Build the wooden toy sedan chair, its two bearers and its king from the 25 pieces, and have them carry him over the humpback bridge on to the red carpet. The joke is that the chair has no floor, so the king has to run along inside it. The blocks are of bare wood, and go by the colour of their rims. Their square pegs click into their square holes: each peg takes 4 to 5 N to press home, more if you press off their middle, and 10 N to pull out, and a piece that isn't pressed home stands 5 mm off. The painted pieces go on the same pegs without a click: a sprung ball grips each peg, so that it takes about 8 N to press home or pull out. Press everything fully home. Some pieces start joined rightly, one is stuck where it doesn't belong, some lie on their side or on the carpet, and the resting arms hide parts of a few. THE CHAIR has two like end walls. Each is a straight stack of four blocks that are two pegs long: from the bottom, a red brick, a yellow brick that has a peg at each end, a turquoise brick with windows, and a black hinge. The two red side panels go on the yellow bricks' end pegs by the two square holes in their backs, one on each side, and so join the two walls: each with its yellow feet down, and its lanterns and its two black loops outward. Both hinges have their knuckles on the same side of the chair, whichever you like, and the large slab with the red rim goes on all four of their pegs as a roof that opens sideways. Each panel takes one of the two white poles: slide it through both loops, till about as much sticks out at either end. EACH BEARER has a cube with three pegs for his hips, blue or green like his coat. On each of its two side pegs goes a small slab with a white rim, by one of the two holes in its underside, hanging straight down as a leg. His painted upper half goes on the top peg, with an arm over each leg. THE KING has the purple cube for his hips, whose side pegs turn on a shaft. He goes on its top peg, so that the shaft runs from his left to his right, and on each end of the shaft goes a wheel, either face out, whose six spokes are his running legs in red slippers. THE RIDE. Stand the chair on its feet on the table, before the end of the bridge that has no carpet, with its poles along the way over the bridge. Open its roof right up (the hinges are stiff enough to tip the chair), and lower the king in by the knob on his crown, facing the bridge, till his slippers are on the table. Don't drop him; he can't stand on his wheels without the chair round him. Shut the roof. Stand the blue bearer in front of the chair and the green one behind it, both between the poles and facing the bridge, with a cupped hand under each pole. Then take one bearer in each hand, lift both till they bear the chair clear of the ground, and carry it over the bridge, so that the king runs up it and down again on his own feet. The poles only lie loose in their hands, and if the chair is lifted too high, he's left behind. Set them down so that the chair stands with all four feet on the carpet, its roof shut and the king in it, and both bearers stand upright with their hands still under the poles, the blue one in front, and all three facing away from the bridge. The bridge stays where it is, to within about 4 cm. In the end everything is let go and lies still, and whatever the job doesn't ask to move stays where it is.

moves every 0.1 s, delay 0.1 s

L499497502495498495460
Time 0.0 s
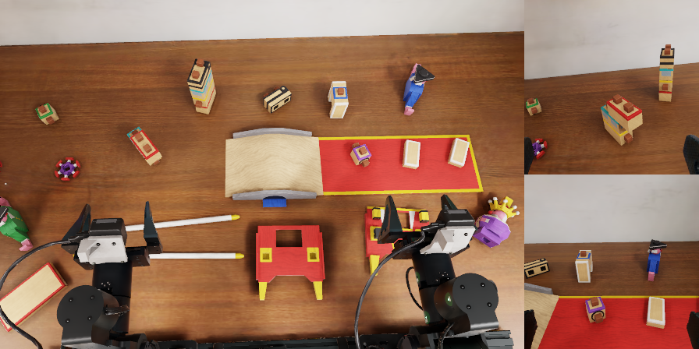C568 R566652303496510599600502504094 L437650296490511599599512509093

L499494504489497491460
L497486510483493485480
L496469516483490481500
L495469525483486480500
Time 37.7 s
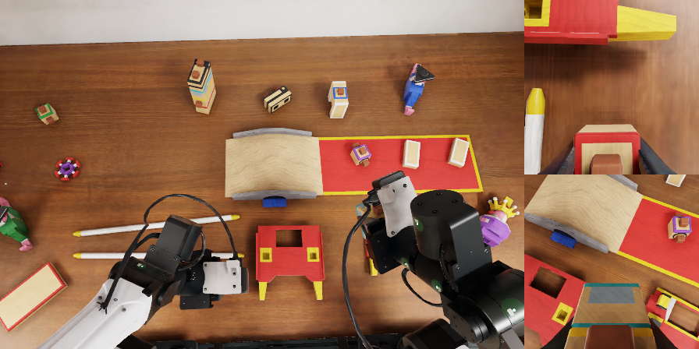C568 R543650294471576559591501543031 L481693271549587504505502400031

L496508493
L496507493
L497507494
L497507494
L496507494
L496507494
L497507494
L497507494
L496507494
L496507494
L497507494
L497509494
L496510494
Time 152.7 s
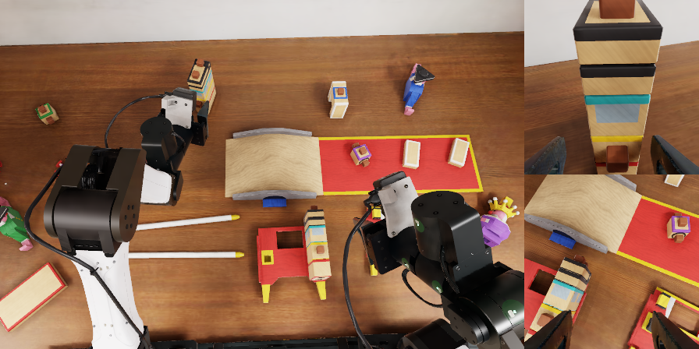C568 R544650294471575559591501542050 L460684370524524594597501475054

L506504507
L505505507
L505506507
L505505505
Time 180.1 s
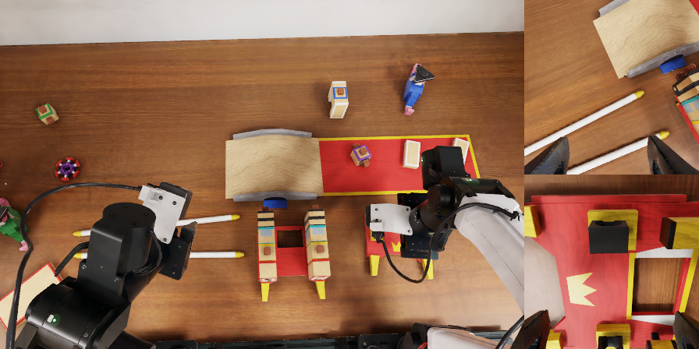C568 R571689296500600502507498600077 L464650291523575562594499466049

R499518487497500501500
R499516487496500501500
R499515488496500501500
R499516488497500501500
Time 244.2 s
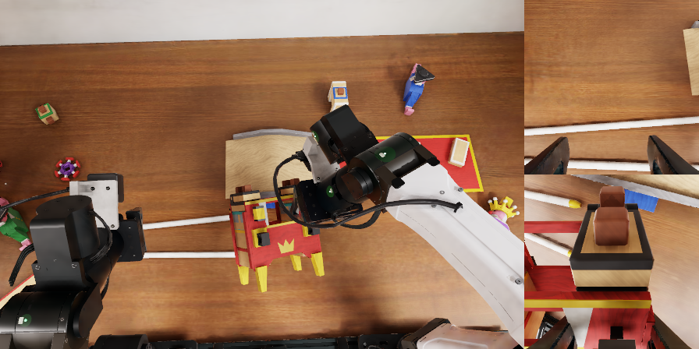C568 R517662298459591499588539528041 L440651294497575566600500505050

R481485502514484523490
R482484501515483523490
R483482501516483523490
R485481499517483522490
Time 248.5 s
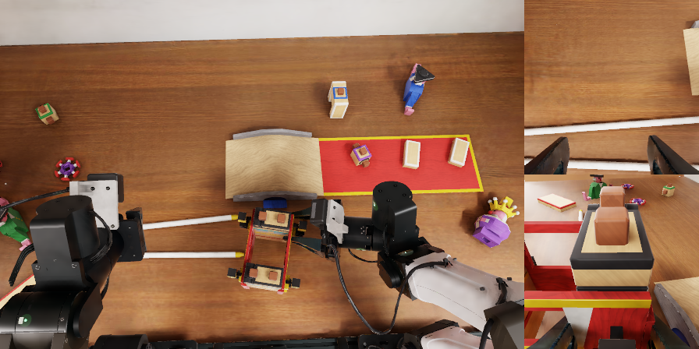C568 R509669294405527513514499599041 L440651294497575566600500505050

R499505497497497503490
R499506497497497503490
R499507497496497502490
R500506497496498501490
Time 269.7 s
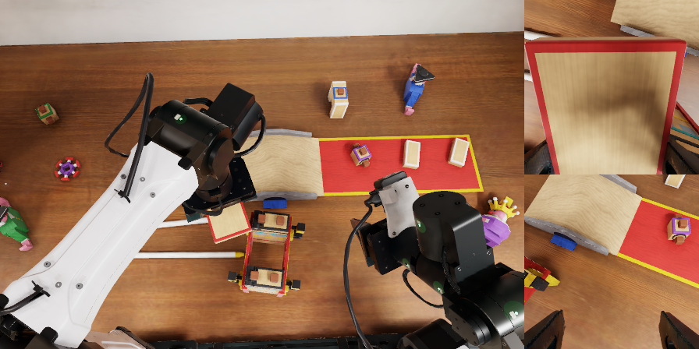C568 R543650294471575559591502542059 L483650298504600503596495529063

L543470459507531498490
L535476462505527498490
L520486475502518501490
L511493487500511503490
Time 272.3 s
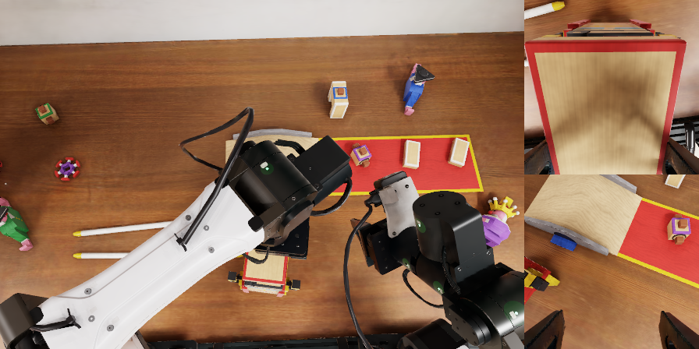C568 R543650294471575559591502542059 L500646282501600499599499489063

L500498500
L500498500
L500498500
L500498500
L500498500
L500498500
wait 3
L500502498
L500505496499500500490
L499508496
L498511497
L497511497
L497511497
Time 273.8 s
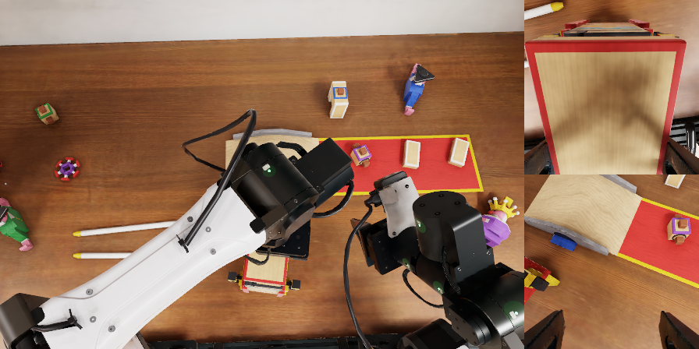C568 R543650294471575559591502542059 L501646282501600499599499488063

L497511497
L497510497
L497509496
L497508497
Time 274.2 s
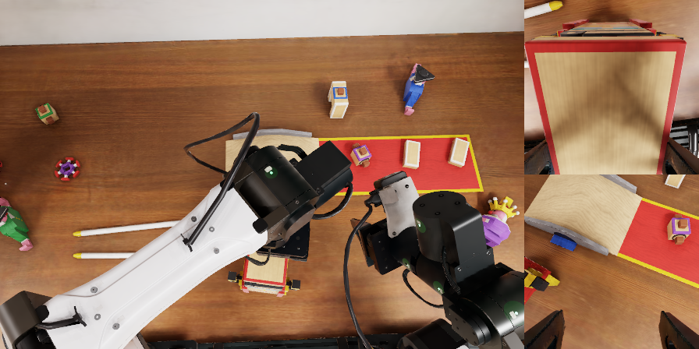C568 R543650294471575559591502542059 L501648282500600499599500488063

L497508497
L497507497
L497506497
L497505497
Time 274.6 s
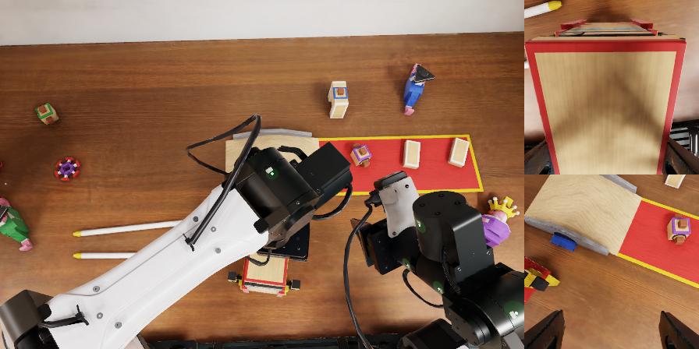C568 R543649294471575559591502542059 L501649282500600499599500488063

L497505497
L497505497
L497505497
L497505497
L497505497
L497503497
L498501498
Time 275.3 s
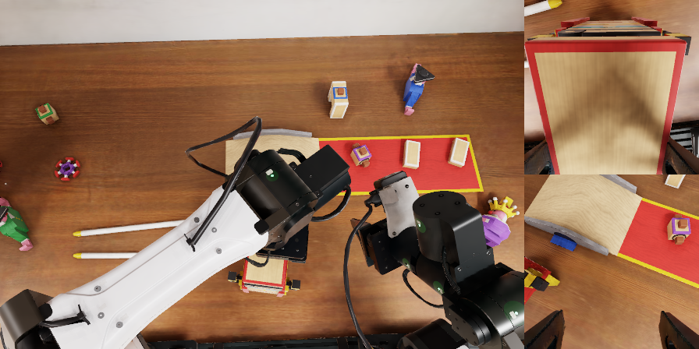C568 R543649294471575559591502542059 L500651281499600498599500488063

hold
hold
hold
hold
L501501500
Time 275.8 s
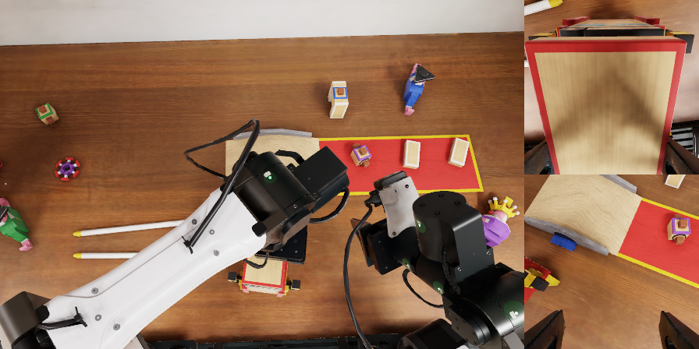C568 R543649294471575559591502542059 L500651281500600498599500488063

L502502501499499498490
L502503500
L501504499
L500502499
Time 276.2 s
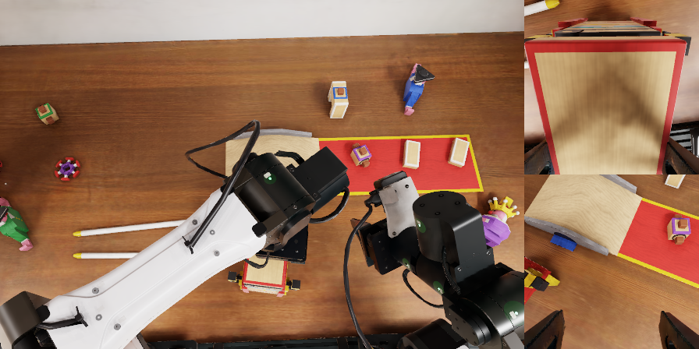C568 R543649294471575559591502542059 L501651281501600499599499488063

hold
hold
hold
hold
hold
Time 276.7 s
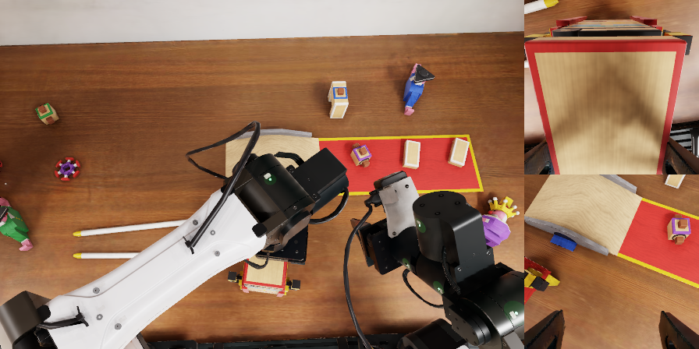C568 R543649294471575559591502542059 L501652281501600498599499488063

hold
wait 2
L499501501
L499502502501499501490
L499502501
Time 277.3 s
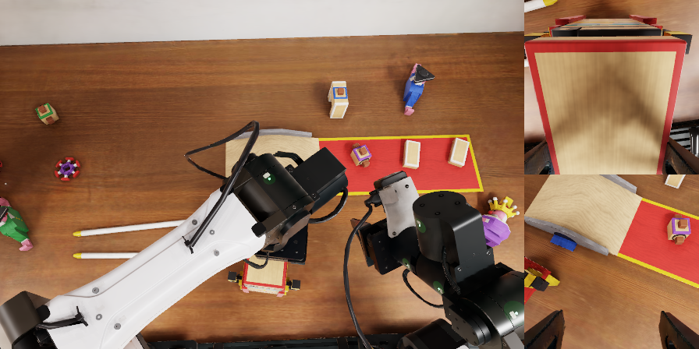C568 R543649294471575559591502542059 L501652281501600498599499488063

L500502501
hold
hold
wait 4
L499501501
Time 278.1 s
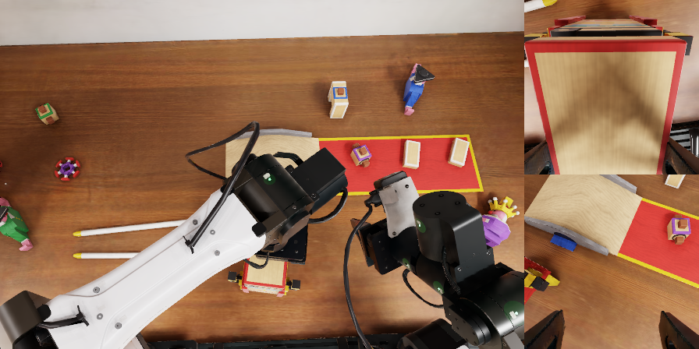C568 R543649294471575559591502542059 L501652281501600498599498489063

L499501501
hold
hold
hold
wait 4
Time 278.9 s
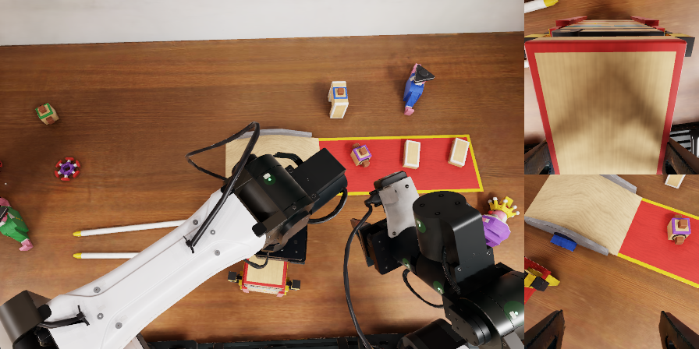C568 R543649294471575559591502542059 L500652281501600498599499489063

hold
L500502500
L500503500
L499503500
L499503499
L500503500
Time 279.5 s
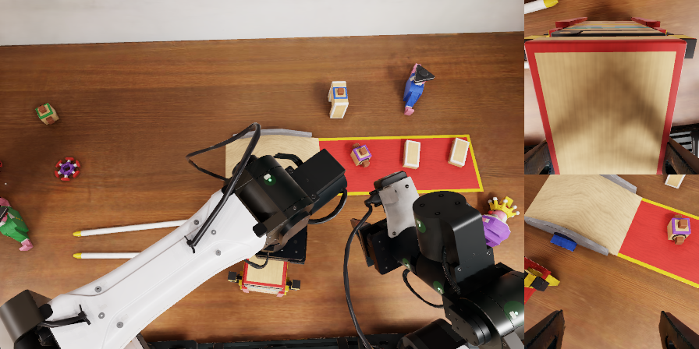C568 R543649294471575559591502542059 L500653281501600498599499489063

L500503500
L500503500
L500503500
L500502500
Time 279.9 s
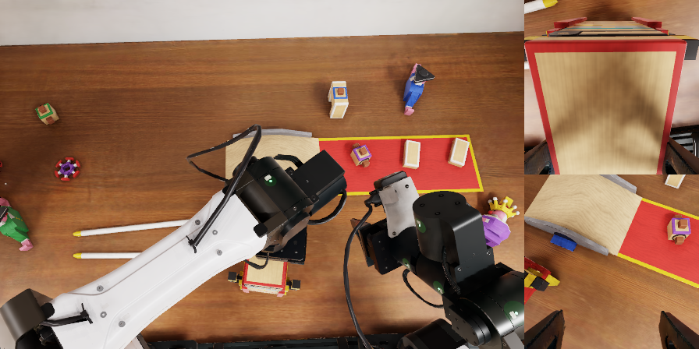C568 R543649294471575559591502542059 L500654281501600498599499489063

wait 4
L499507499499500502490
L497512498498500503490
L496515497496500504490
L495518496495500506490
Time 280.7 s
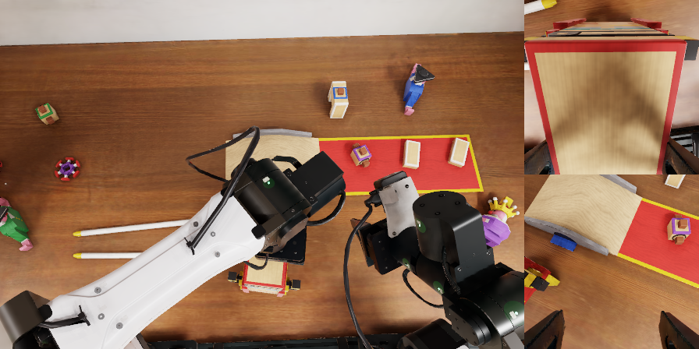C568 R543649294471575559591502542059 L500654281502600499599498489063

L493525494493501509490
L491532492491501511490
L488538490489500513490
L485544488487500516490
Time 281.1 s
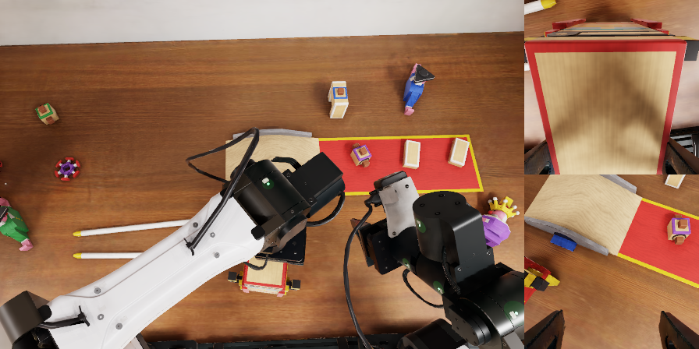C568 R543649294471575559591502542059 L500655281502600499599498489063

L486541488487500516490
L500500500500500500490
L500500500
hold
hold
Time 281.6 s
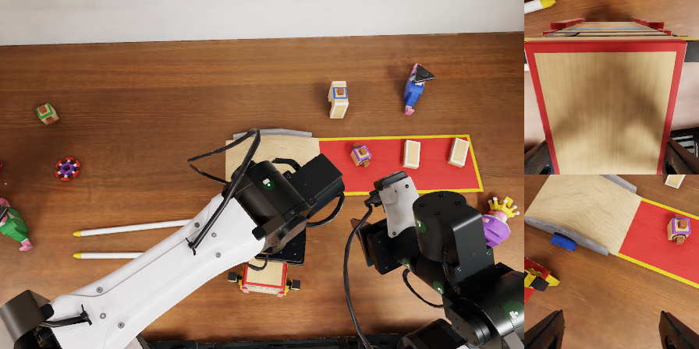C568 R543649294471575559591502542059 L500656281501600499599498489063

L499502500
L499502500
L500501500499500502490
L500500500498500502490
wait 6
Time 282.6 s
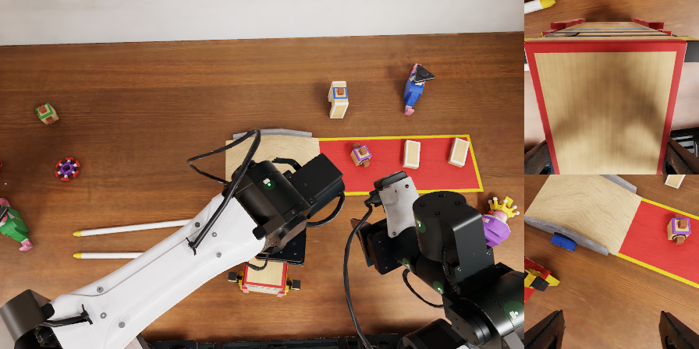C568 R543649294471575559591502542059 L500656281501600499599499489063

hold
hold
hold
hold
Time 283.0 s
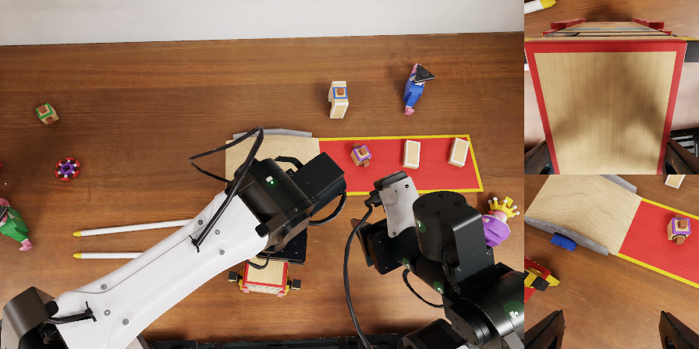C568 R543649294471575559591502542059 L501655282501600498599499489063

R511500504500506500500 L501489500500505500490
R522500509500511500500 L502479501500510500490
R534500512500517500500 L504477502502518498490
R540500512500519500500 L510477506504524494490
R540500510499519500500 L511479507505528493490
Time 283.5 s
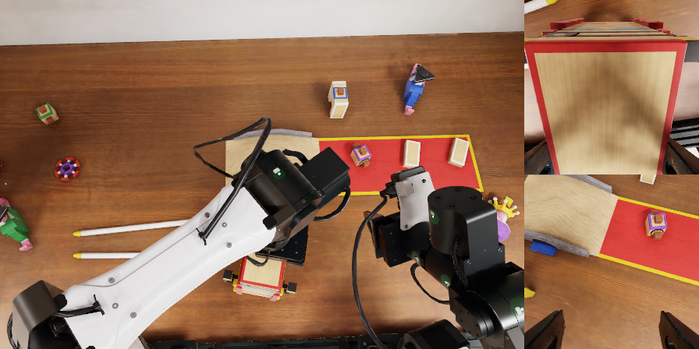C568 R551649297479575563596502529059 L500653281497600496598502480063

R538500507499518500500 L510483505504530495490
R529500504500514501500 L509485504504531496490
R522499502500510501500 L509486504505532495490
R513499501500506501500 L509486504505533495490
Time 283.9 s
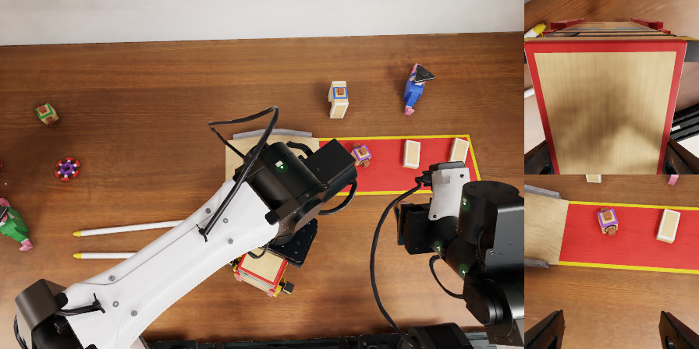C568 R564649299493575566600502509059 L503650283499600497589500455063

R508500500500504501500 L509485505505533495490
R503499500 L511485506506533495490
L510486505506533496490
L510487504506533496490
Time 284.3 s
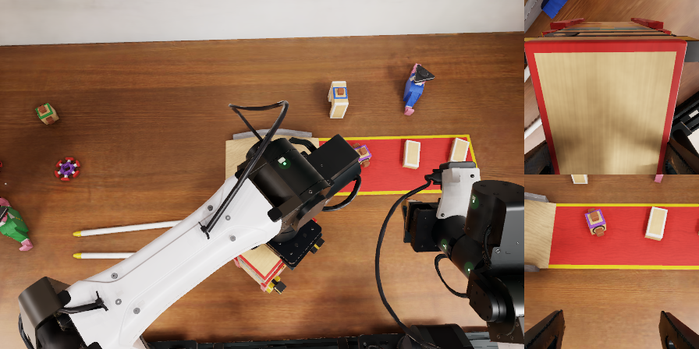C568 R566649299496575566600502504059 L505649285500600498572498431063

L510486504506533496490
L511486504506533496490
L512486504506533496490
L511487503505534497490
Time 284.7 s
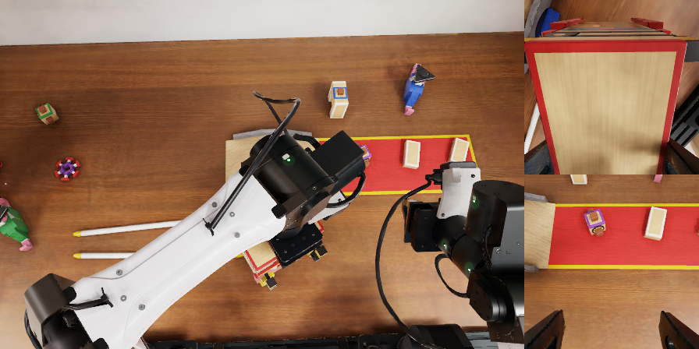C568 R567649299496575566600502504059 L507649286501600499549499413063

L511488503505534497490
L511488503505534497490
L511489502505534498490
L511490502504533499490
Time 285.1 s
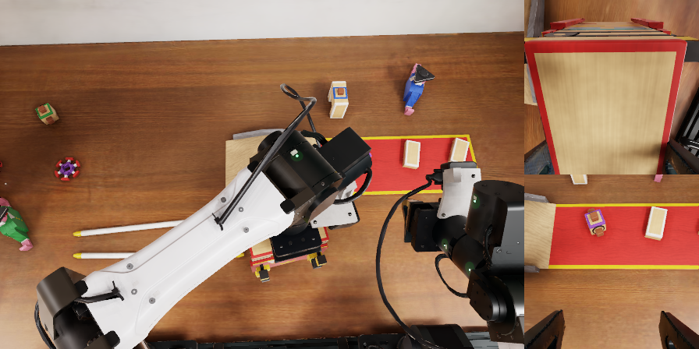C568 R567649299496575566600502504059 L509649287501600499521499402063

L510493502502533500490
L509499502501527500490
L507503501500522501490
L506502500501514499490
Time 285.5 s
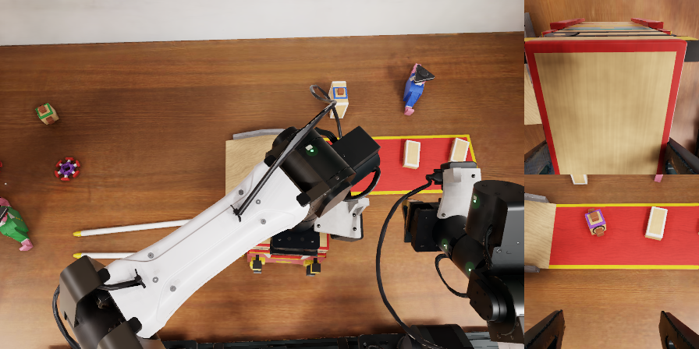C568 R567649299496575566600502504059 L511651288496600497494497400063

L505499499502509498490
L504494499503506497490
L504494498503504497490
L504494498503503497490
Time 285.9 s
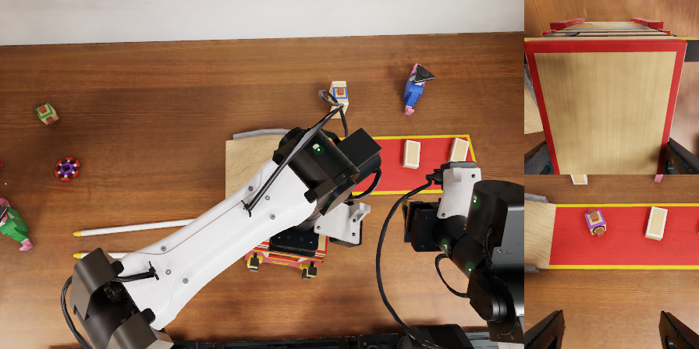C568 R567649299496575566600502504059 L511653288494600496486495401063

L504494498503503497490
L504494498503503497490
L503494498503503497490
L503494497503503497490
L503494497503503497490
L503494497502503497490
L503494497502503497490
L503494497502503498490
L503494497502502498490
L503494497502502497490
L504496497503503496490
L505499495504504495490
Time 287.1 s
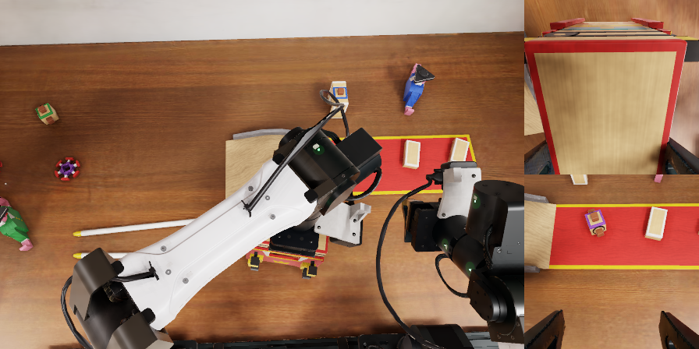C568 R567649299496575566600502504059 L512653288495600497486496401063

L505501494504504494490
L502498493503504495490
L502499493503504495490
L503498494502503496490
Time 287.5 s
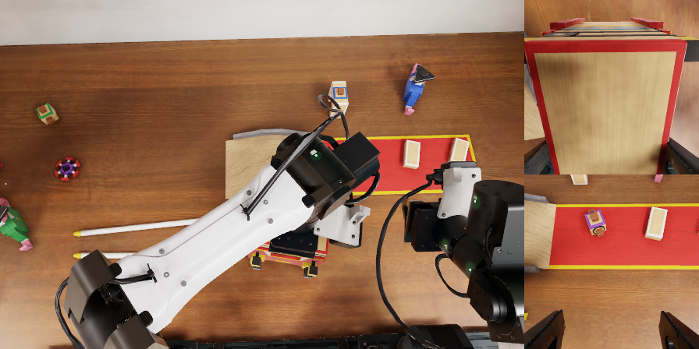C568 R567649299496575566600502504059 L512655288497600499485498401063

L503498494502503496490
L504498494501503496490
L503498494501503497490
L504497494501503497490
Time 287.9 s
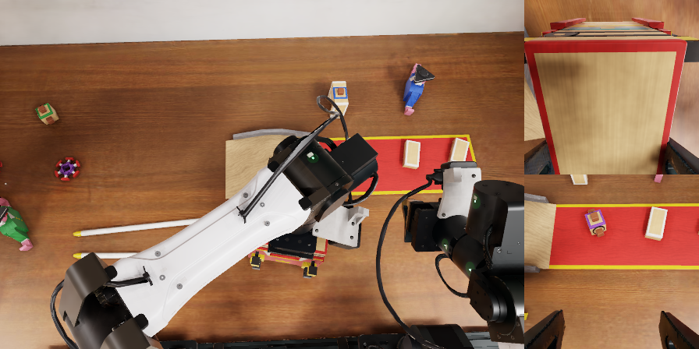C568 R567649299496575566600502504059 L512655288497600499484499401063

L504497494501503497490
L504497494501503497490
L504497494501503497490
L504497494501503497490
L504497494501503497490
L503497494501502497490
L503498494500501497490
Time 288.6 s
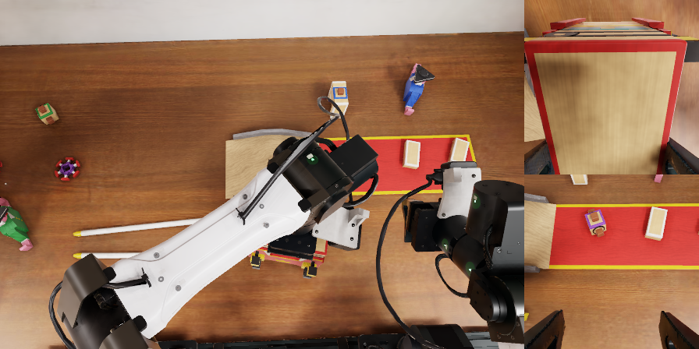C568 R567649299496575566600502504059 L512655288498600500483500402063

L502498496
L502498496
L502498496
L502498496
L502498496
L502498497
L502498497
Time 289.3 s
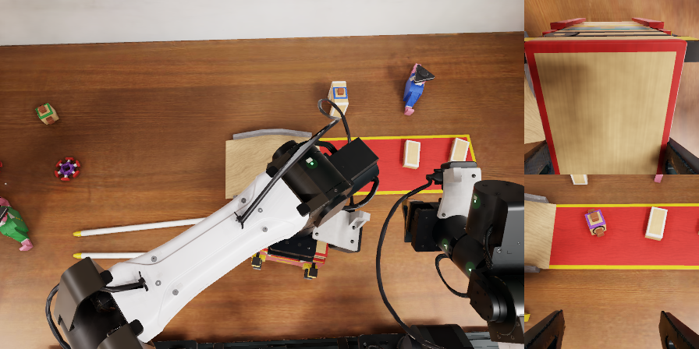C568 R567649299496575566600502504059 L512655287499600501482501402063

L501498497
L501498497
L501498497
L501498497
L501498497499500499520
L501498498499500499520
L501497499500500499517
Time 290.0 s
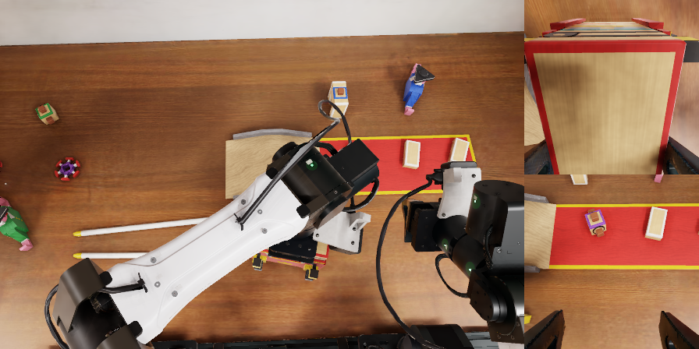C568 R567649299496575566600502504059 L513655287500600500481500402072

L498498502
L497498503
L496498504
L496499504
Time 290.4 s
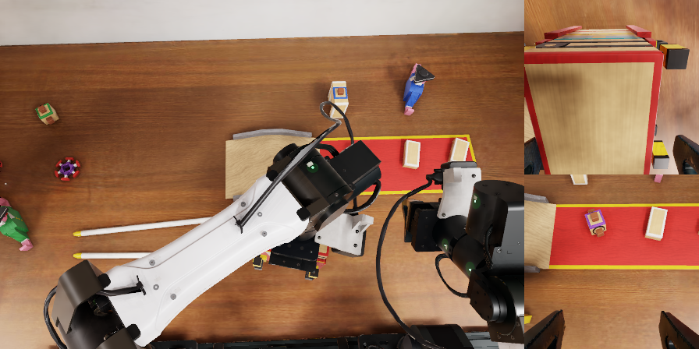C568 R567649299496575566600502504059 L514655286502600500481500402081

L496500504
L496500504
L496500504
L496500504
L496500504
L496500504
L496500503
L497500503
L497500503
L497500503
L497500503
L497500503
L497499503
L498500502
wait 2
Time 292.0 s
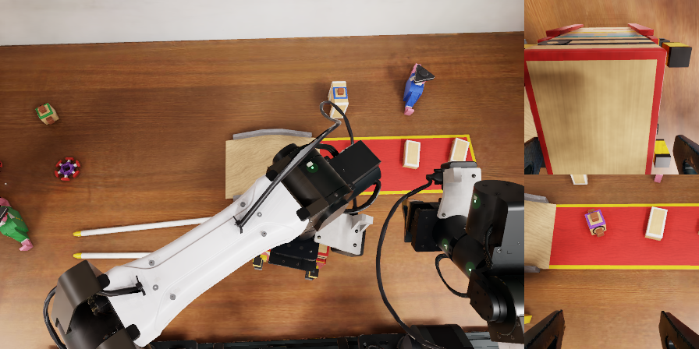C568 R567649299496575566600502504059 L514655286501600500481501402081

R489499499494494499460 L494487502502496498500
R477498499489489499460 L490475504504493495500
R459494499483481497461 L477468509508482489500
R448496496478475495480 L466467514510473484500
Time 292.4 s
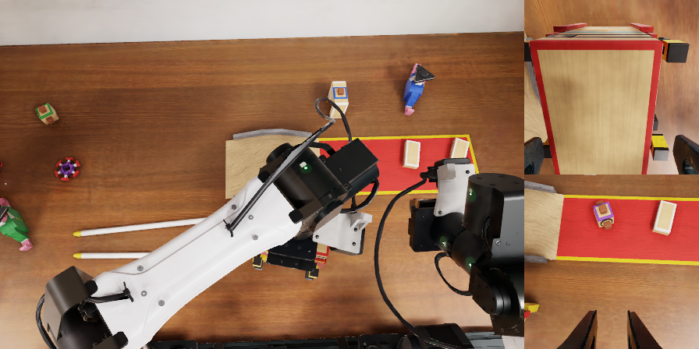C568 R562648298492580559599502511012 L512651286504600503484504401081

R443495492477473493500 L457476514510466483500
R443496489477472492500 L455486512508463483500
R445496485480473490500 L455496508505462483500
R447498484481474489500 L456501506504461483500
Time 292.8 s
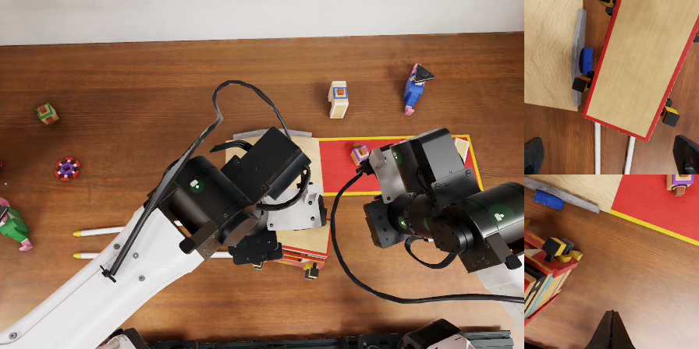C568 R543648295486595527591503540000 L497642291521595522519518403081

R455501482484478489500 L457505503504462482500
R462503483487481490500 L458507502504462481500
R472505485491485492500 L460512500503462480500
R479507488493488493500 L462514499503463479500
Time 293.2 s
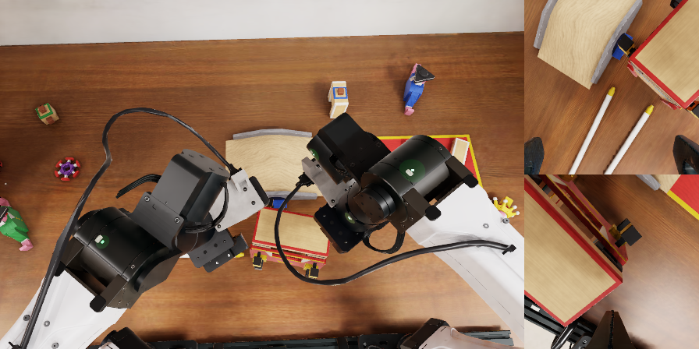C568 R528648289493600505579503562000 L482642292527587541559519421081

R488507492496493495500 L467517498502467480500
R493507495498495497500 L471517498501470481500
R497505497499497498500 L479516499500476484500
R498504498 L484515499500481486500
